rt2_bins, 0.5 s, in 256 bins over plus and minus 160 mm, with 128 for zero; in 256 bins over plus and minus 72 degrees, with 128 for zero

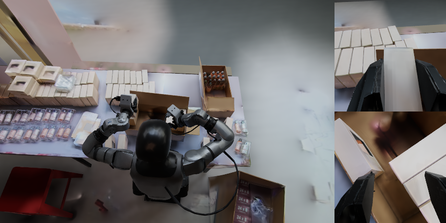R 259 -40 124, 27 53 -81, 80 -59 -12, 56. L 324 166 231, 95 -6 -31, -6 -100 0, 33. Camera -167 -37 1058, 46 2 -89, 7 -100 1

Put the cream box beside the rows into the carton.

0 143 50 129 139 114 79 76 128 116 122 128 128 127 255
